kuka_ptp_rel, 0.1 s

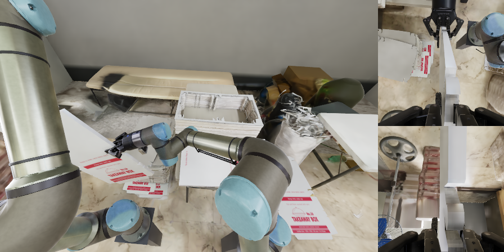R joints 140 -68 99 -178 -51 -22, 240 437 336, -6 90 -43, -100 -7 0, 28. L joints 113 -102 60 -48 -90 -70, 230 551 590, 0 0 -100, -100 -7 0, 16. Camera -124 37 912, 69 4 -72, 7 -100 2

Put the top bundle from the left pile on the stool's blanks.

R: PTP_REL {A1 0.11, A2 0.11, A3 -0.32, A4 0.39, A5 -0.16, A6 -0.08}
R: GRIP(0.0)
L: GRIP(0.0)
